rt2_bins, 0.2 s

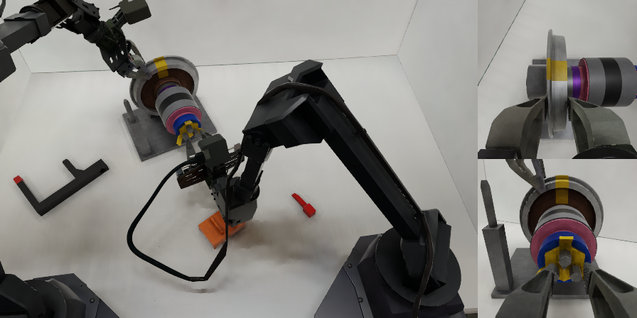R 355 29 119, 95 31 0, 31 -95 -1, 25. L 516 125 181, 14 -47 -87, -95 -30 1, 23. Camera -119 -3 715, 56 -8 -83, -15 -99 -1

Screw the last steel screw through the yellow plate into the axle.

0 128 127 128 128 128 128 158 128 128 128 128 128 128 253
